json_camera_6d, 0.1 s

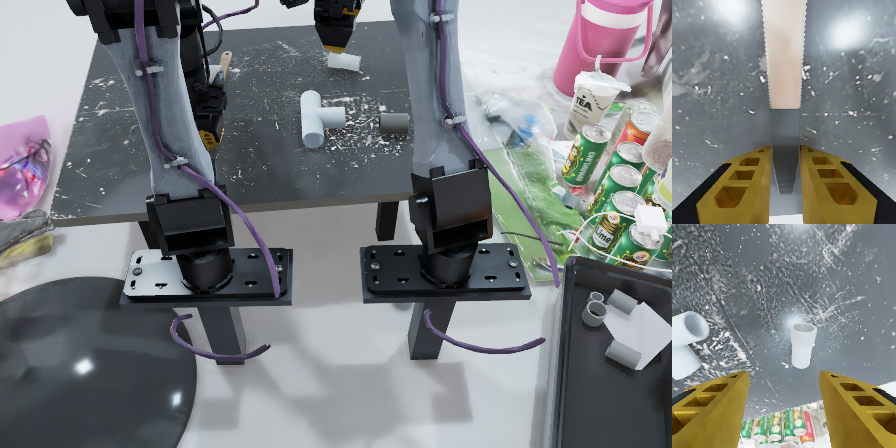R 7 -312 923, -2 61 79, 22 -77 60, 56. L -209 -127 851, -1 65 76, 100 4 -2, 20. Camera 586, 1 -64 -77
{"right": {"position": [0.007, -0.312, 0.923], "rotation": [-0.975, -0.187, 0.123, 0.223, -0.768, 0.600], "gripper": 0.056}, "left": {"position": [-0.209, -0.127, 0.851], "rotation": [0.046, -0.762, 0.646, 0.999, 0.042, -0.021], "gripper": 0.020}}

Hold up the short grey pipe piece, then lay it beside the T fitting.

{"right": {"position": [0.025, -0.315, 0.950], "rotation": [-0.973, -0.182, 0.144, 0.232, -0.743, 0.627], "gripper": 0.055}, "left": {"position": [-0.209, -0.127, 0.851], "rotation": [0.046, -0.762, 0.646, 0.999, 0.042, -0.021], "gripper": 0.000}}
